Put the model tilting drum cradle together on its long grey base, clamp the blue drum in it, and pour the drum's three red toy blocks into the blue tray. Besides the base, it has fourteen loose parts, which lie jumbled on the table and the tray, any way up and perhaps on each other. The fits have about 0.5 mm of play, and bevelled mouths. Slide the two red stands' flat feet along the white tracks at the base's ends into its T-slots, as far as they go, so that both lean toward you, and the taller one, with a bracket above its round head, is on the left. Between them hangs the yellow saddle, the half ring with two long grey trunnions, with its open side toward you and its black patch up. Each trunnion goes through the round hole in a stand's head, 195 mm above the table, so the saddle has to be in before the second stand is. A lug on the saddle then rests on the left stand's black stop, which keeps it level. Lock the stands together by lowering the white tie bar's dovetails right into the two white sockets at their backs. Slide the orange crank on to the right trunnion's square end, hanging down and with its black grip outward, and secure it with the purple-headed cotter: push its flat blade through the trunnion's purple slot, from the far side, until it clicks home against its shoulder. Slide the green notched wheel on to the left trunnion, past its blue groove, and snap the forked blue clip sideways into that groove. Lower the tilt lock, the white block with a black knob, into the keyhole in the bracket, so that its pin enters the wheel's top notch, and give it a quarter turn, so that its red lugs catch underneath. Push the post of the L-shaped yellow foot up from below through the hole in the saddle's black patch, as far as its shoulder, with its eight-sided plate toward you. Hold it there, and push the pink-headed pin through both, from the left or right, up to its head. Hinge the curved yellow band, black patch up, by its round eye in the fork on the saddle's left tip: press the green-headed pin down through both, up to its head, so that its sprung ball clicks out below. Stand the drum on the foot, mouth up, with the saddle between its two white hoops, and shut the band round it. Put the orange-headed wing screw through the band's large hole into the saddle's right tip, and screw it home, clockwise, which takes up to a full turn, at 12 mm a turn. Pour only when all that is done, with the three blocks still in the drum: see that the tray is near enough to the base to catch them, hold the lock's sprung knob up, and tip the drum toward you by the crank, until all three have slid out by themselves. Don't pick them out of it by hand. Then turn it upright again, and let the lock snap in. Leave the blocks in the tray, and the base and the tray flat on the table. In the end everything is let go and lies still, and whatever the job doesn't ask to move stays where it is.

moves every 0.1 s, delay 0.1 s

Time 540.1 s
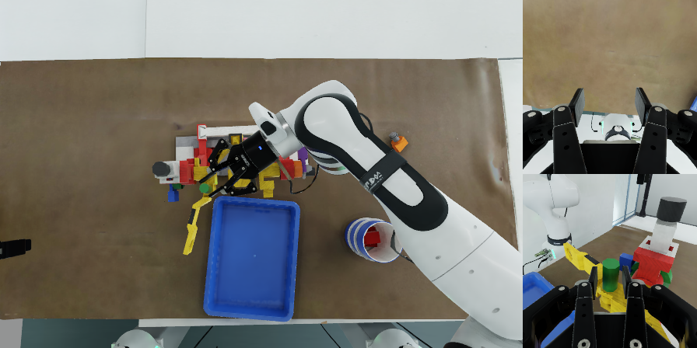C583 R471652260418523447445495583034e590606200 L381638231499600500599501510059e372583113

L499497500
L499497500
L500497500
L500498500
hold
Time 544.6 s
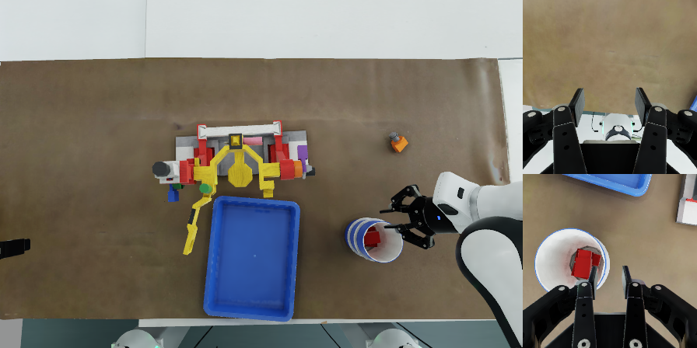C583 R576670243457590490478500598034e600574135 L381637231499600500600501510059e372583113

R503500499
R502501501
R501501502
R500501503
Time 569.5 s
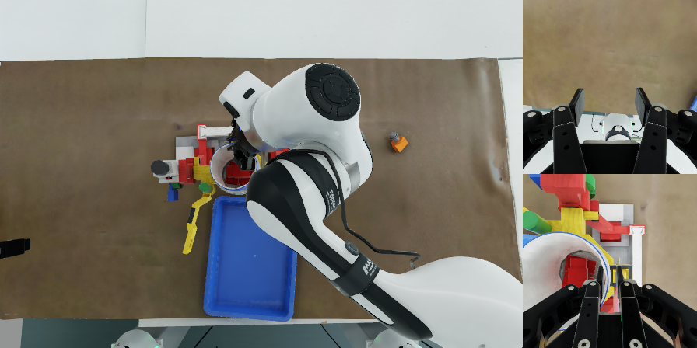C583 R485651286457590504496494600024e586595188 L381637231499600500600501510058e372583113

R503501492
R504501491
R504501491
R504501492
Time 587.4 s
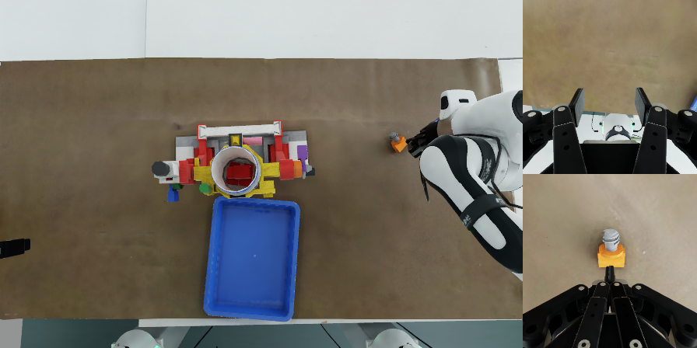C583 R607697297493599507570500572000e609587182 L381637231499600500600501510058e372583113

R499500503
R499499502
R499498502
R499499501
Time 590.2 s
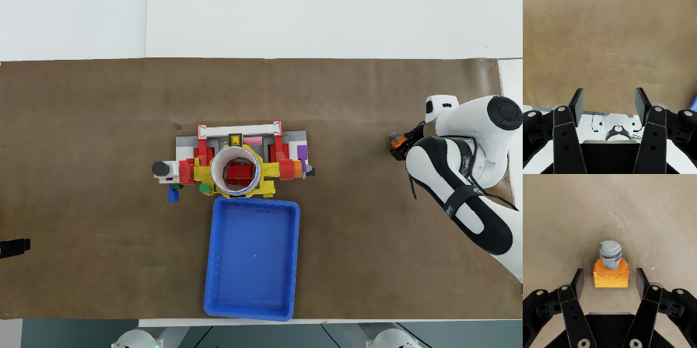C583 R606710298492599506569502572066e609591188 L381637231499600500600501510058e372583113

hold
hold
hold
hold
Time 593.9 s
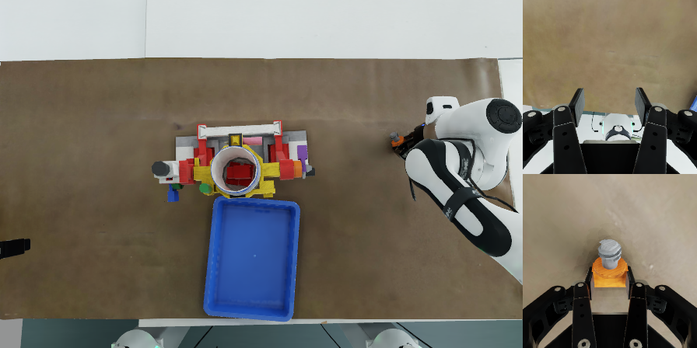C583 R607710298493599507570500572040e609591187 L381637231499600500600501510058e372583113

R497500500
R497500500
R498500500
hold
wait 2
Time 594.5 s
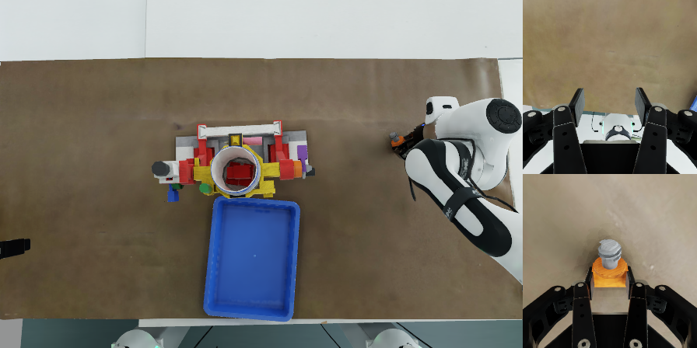C583 R606710298493599507570500572040e609591187 L381637231499600500600501510058e372583113

hold
hold
R499495500 L500500500500500500475
R499489500 L500500500500500500475
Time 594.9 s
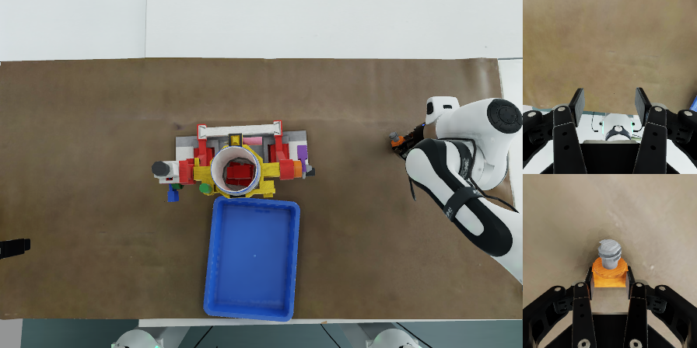C583 R606710298492599507570500572040e609591187 L381637231499600500600501510058e372583113

R500482500 L505493495500500498477
R500476499 L509486490500499496494
R500466496 L518474481500499492500
R499458494 L524463473500499490500
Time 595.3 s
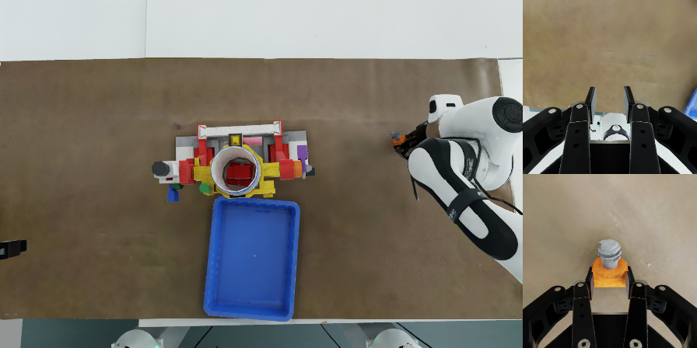C583 R606706298492599508569500572040e609589185 L383636231502600500600498510033e372583112

R493451488497504500490 L533451465500498487500
R487448484495507501490 L540444461500497486500
R472448479490517503490 L548443459500498485500
R460450476487524504490 L553444459501498485500
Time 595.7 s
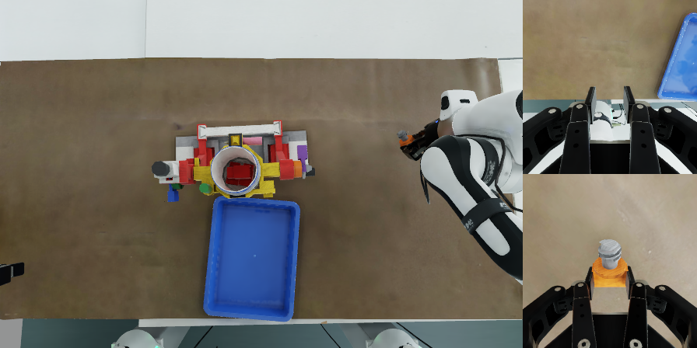C583 R604692294491599505571503570040e608585179 L394623221517599501598483509033e370586107

R447451474483531505490 L559450462501499485500
R439451474481535506490 L564455464501499486500
R435454473479538506490 L569462469500500486500
R435456473478540506490 L574467473500501487500e495504497
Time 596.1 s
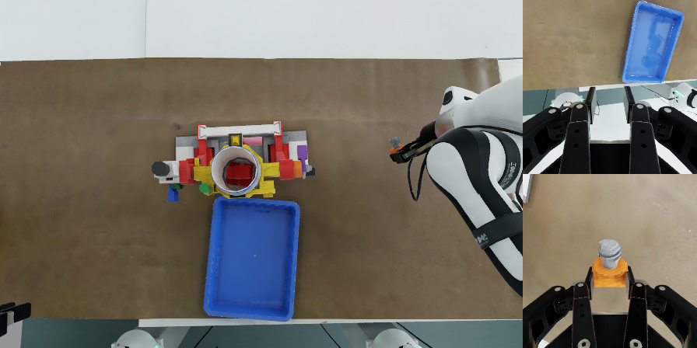C583 R588677284483598492587519545040e605582173 L413608210534594503594466507033e368589101

R435459472478541506490 L578475482500502487500e496501503
R435461471477541506490 L582482489500502487500
R434463469476542506490 L583495499500502487500
R434464468476542506490 L583505506499502487500
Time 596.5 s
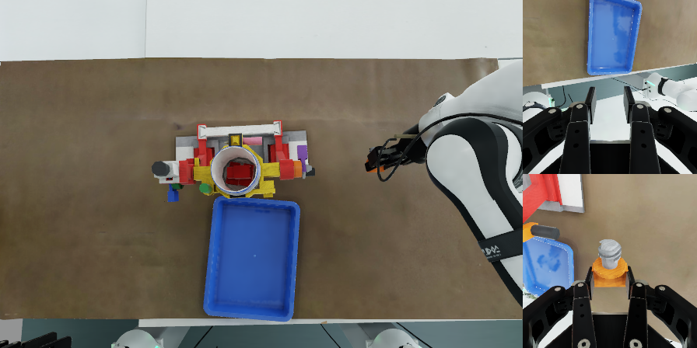C583 R566665273468592479594533501040e603581171 L437599204548588503588452502033e368590101

R433467467475542506490 L579516517498502487500
R433470464475543505490 L576524526497502488500
R433475461475543505490 L569534537496502488500
R434478459475543505490 L564541544497502488500
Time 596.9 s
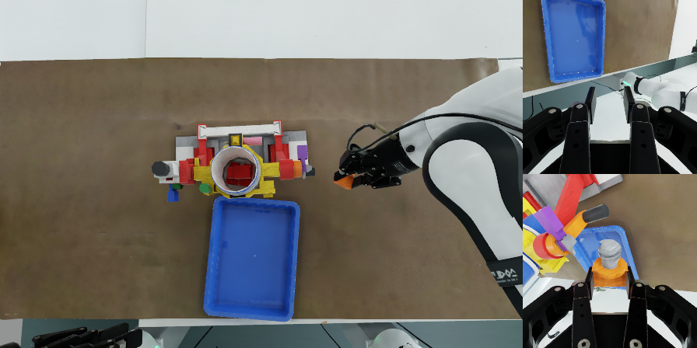C583 R543654264449582474582536455040e601579165 L460602208561579502579439500033e368587106

R435482461476543505490 L552549552497502488500
R437486462476543505490 L542554556498502488500
R443491465478540504490 L531554555498501489500
R449494467479537504490 L523551552498500490500
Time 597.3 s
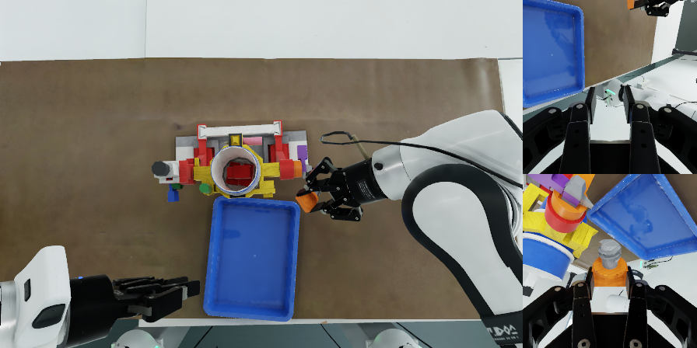C583 R521647252433571478553525419040e600576154 L475615222571570500570429500033e372582116

R457497471482533503490 L520546544499500492500
R463498475484529503490 L519541537500500493500
R471499480487525502490 L521534526500500496500
R476499484488521502490 L523529518
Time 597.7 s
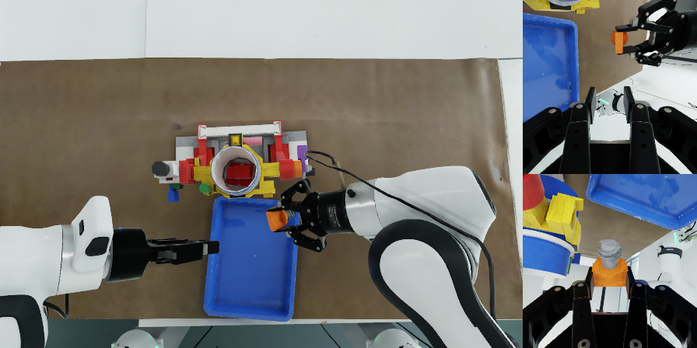C583 R506646244424564489524511404040e599574144 L480629234578563499563422502033e376579127

R481498489490517502490 L523522512
R484497491492514502490 L521518509
R488496495494511501490 L517515508
R491496496495509501490 L514512507501500500500
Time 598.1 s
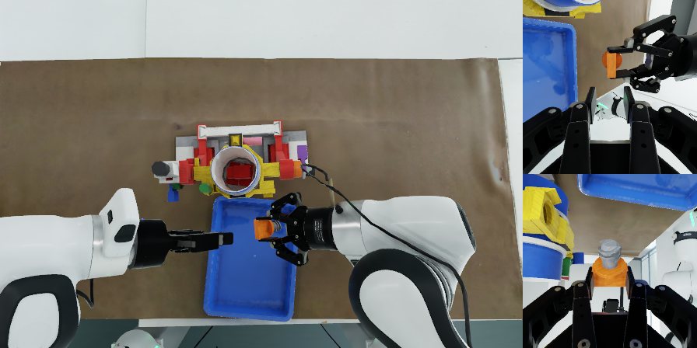C583 R500647240422562495509503400040e599574138 L485635236579562499562421502033e379578131

R492495497495508501490 L511511507
R493495497496507501490 L510510506
R494494498496506500490 L508508506
R496494498497504500490 L507507506
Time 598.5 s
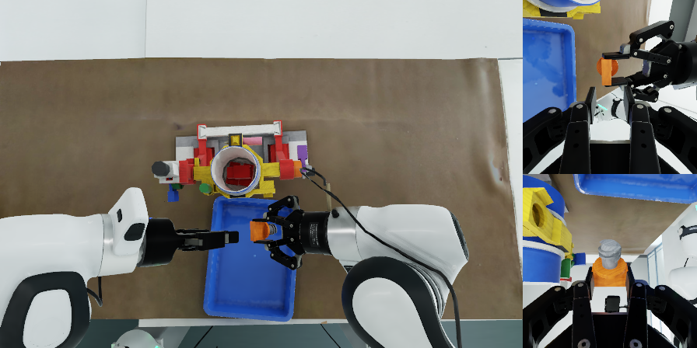C583 R498648239421561497504501400040e598574137 L487636236579561499561421502033e381577133

R497493499498504500490 L506506506
R498493499498503500490 L506506506
R498493499498503500490 L506506506
R498493499498503500490 L506506505
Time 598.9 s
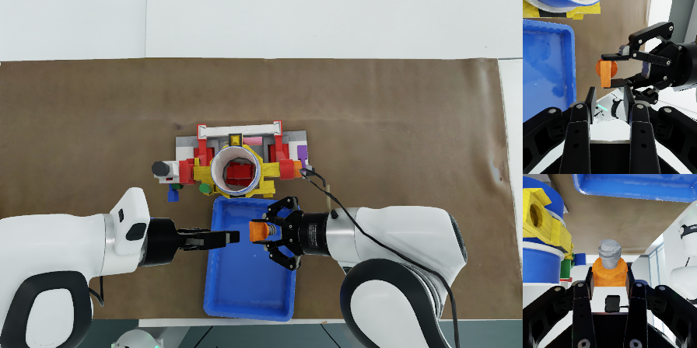C583 R498648238421561498502500400040e598574137 L488637237579561499561421502033e381577133

R498494499 L504504504
R499495500 L503501503
R500498500 L501497503
L500496502
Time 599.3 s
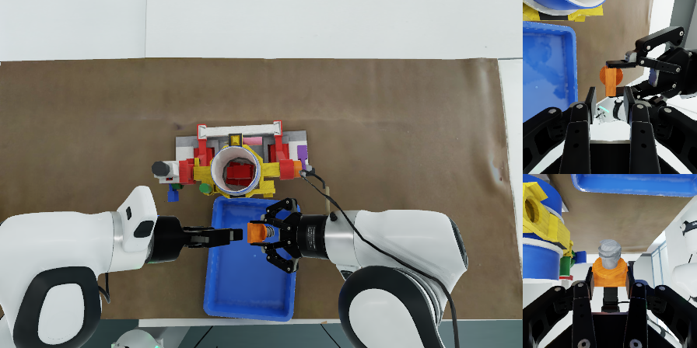C583 R497646238421561499500498400040e599574136 L489639237578562499562422502033e383577134

R502501501 L500497501
R501502501
hold
hold
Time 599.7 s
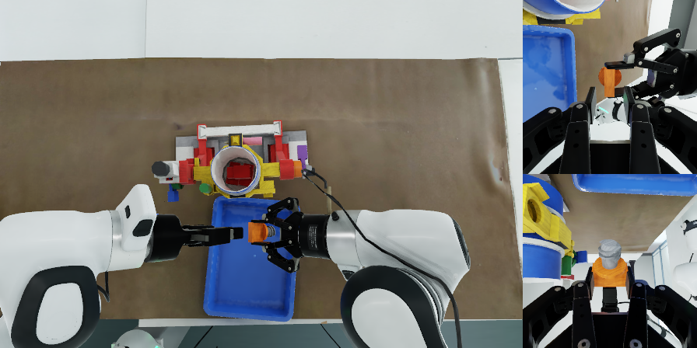C583 R497646238421561499500498400040e599574136 L489638238579562500562421501033e383577134

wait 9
L502502499
L506504499
L509507499500501499500
L511509499
L512510500
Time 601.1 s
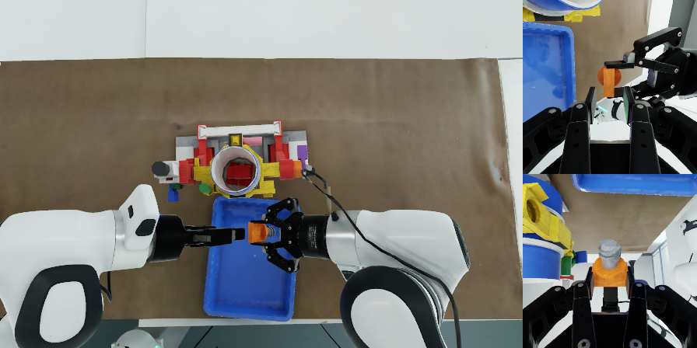C583 R497646238421561499500498400040e599574136 L490639237579561498561421502033e383577135

L512510501
L512509502
L512508503
L512508503
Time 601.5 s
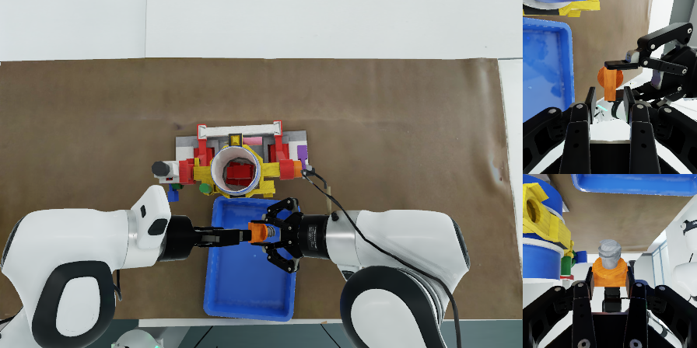C583 R497646238421561499500498400040e599574136 L494642236579561497561421502033e385576137

L513508504
L513508504
L513509504
L512508504
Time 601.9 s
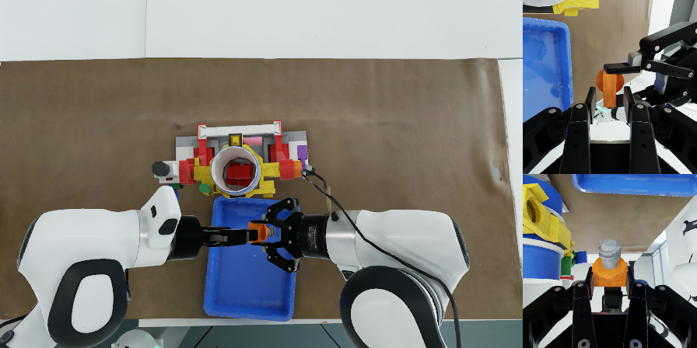C583 R497646238421561499500498400040e599574136 L497644236579561497561421502033e387576138

L511507504
L509505504
L507503504
L505501504
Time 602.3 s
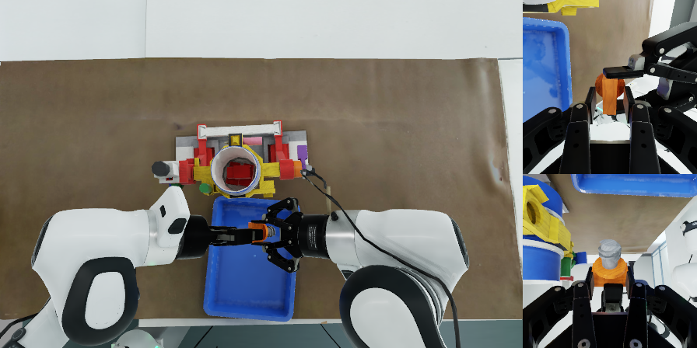C583 R497646238421561499500498400040e599574136 L499646236579561497561421502033e389576139

L504500504
L503500503
L503500503
L503500502
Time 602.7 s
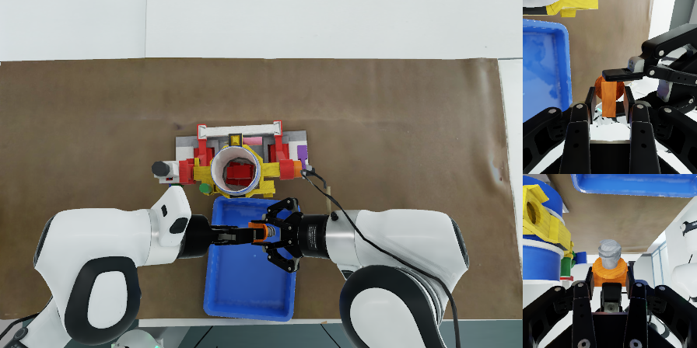C583 R497646238421561499500498400040e599574136 L499646237579561497561421502033e390576140

L502501501
hold
hold
hold
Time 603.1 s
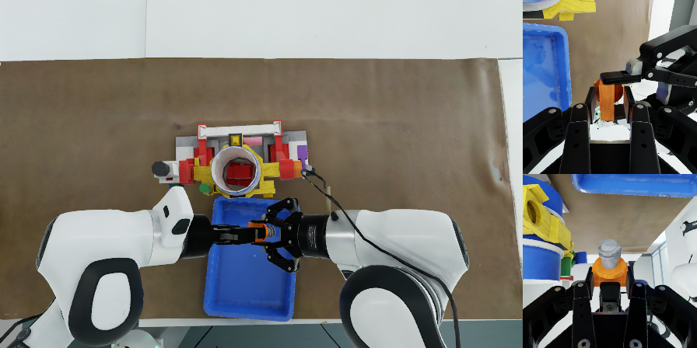C583 R497646238421561499500498400040e599574136 L500646237579561499561421501033e390576140

L500500500500500500466
L500500499500500500466
L500500499500500500468
L500499499500500500485
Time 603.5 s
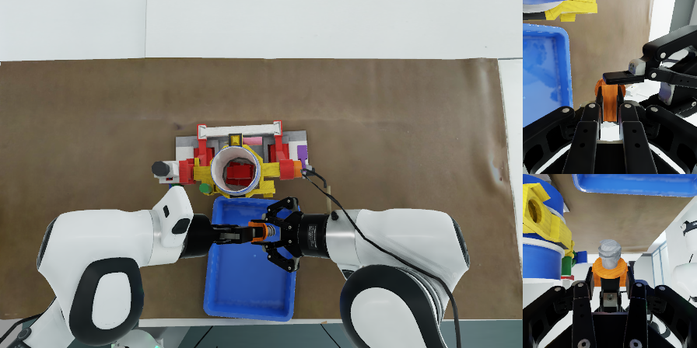C583 R497646238421561499500498400040e599574136 L500647238579561499561421501015e390576140

L500499499500500500486
L500499499500500500486
L500499499
L500499499
hold
L500499499
L500499499
L500499499
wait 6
R500500499500500500514
R500500499500500500514
R500500499500500500514
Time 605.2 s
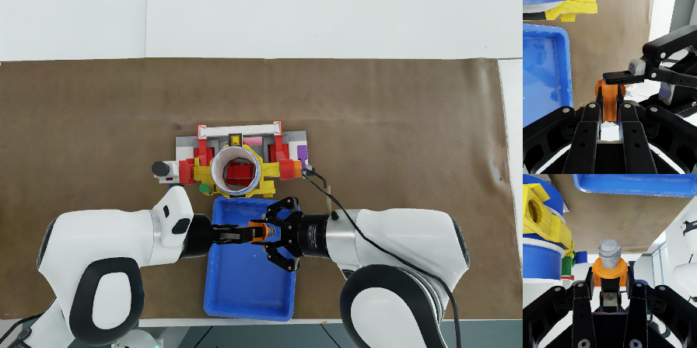C583 R497646238421561499500498400042e599574136 L500647238579561499561421501014e390576140

R500500500500500500509
R502499502 L497499501
R503498503 L496500502
R503498503 L496500502
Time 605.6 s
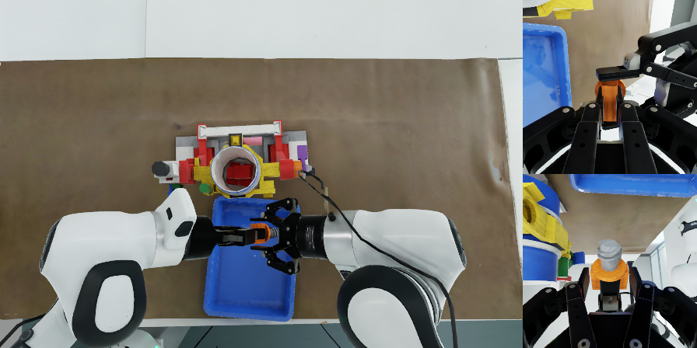C583 R496646237421561498501498400054e599574136 L501646237579561499561421500014e390576140

R503498503 L496500502
R503498503 L497500501
R502498502 L498501500
R501498501
